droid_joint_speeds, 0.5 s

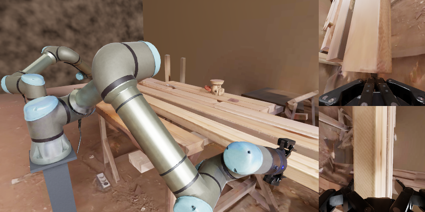R joints 23 -31 77 -178 -34 46, 639 -914 66, 92 -2 -40, 40 3 92, 88. L joints 134 -22 57 -141 -136 -49, 654 858 -55, 63 -39 -67, -75 -10 -65, 0. Camera -16 -1124 463, 52 78 -34, 83 -56 0

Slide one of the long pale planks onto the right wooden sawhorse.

[-0.02, 0.04, -0.11, 0.10, 0.02, -0.03, 0.00, -0.03, -0.06, 0.14, -0.11, 0.01, -0.04, 1.00]
